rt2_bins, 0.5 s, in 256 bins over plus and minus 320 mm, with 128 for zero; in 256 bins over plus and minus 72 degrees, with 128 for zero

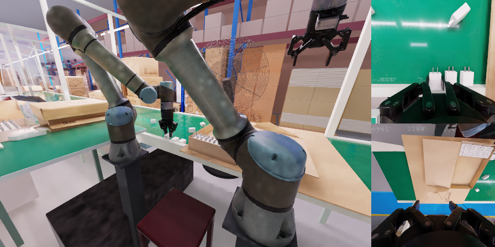R 369 -370 422, 47 -1 -88, 0 100 -1, 87. L 265 245 34, 0 0 -100, 0 -100 0, 34. Camera -347 -287 380, 79 52 -32, 55 -84 -1

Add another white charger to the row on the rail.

0 128 128 128 128 128 128 0 128 121 124 128 128 128 117
